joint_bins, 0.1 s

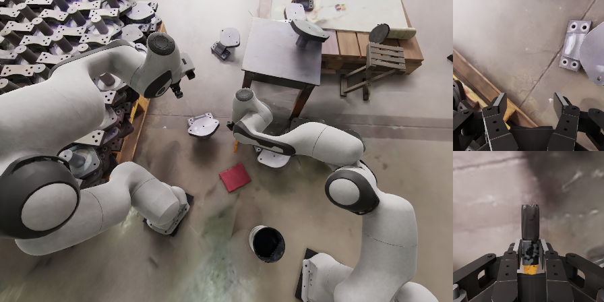R joints 24 67 46 -67 -47 116 14, 464 218 50, -1 1 -100, 21 -98 -1, 22. L joints -14 -28 27 -149 38 135 -21, 436 527 302, 22 30 -93, -55 -74 -38, 59. Camera 34 100 960, 31 14 -94, 40 -92 0

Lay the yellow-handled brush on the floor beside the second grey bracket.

128 129 128 128 128 129 128 0 128 128 128 128 128 128 128 178
